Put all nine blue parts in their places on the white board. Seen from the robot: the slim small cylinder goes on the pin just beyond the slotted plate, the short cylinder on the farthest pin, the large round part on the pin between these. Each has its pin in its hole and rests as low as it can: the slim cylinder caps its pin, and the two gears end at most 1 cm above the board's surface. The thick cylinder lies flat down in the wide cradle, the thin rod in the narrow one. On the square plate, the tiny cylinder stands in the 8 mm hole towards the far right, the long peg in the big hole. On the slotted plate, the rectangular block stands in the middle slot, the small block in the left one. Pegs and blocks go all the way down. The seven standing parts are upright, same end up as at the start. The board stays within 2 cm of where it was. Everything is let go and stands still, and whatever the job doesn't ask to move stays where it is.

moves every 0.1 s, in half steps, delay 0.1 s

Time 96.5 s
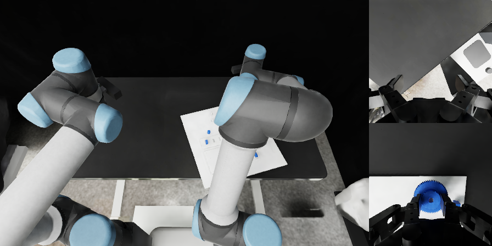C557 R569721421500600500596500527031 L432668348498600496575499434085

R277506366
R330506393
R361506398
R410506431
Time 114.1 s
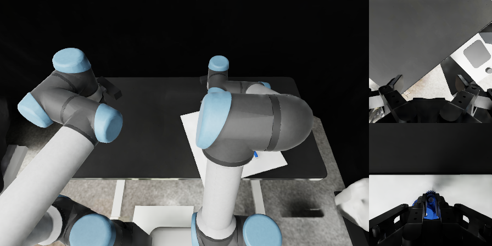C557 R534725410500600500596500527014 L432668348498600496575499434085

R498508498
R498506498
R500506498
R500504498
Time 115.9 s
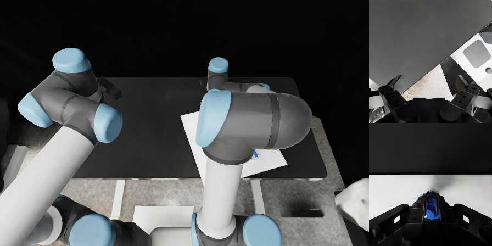C557 R534727410500600500596500527014 L432668348498600496575499434085

R500508500
R500506500
R500504500
hold
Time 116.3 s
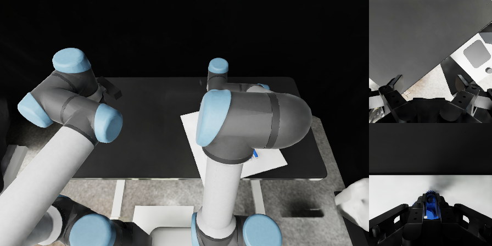C557 R534728410500600500596500527014 L432668348498600496575499434085

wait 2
R500504500
R500508500
R500510500
R500510500
R500508500
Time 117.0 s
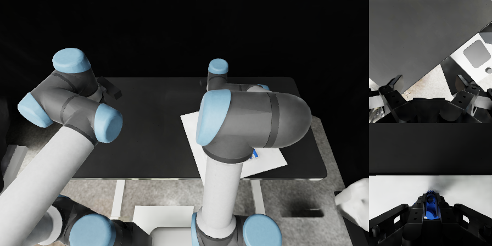C557 R534729410500600500596500527014 L432668348498600496575499434085

R500506500
R500504500500502500514
R500502500500502500508
R500502500500502500508
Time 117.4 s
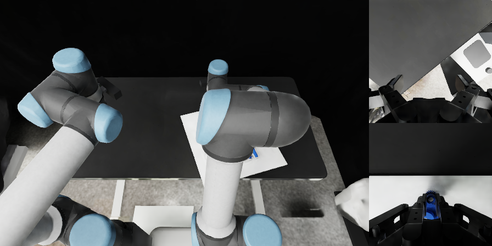C557 R534730410500600500596500527014 L432668348498600496575499434085

R500500500500500500508
hold
hold
hold
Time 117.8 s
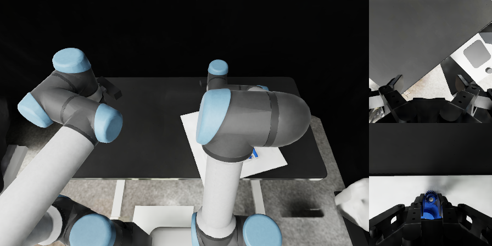C557 R534730410500600500596500527022 L432668348498600496575499434085

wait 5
R500488500
R500476500
R500464500
R500462502
R500466504
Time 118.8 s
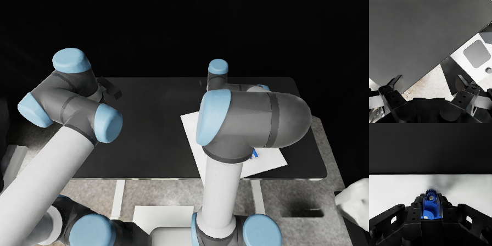C557 R534728409500600499596500527022 L432668348498600496575499434085

R500474504
R500480504
R500486504
R500488504
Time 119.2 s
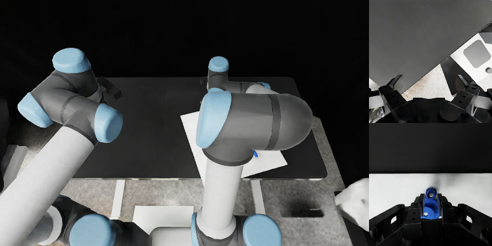C557 R534726409500600499596500527022 L432668348498600496575499434085

R500490504
R500492504
R500492504
R500494502
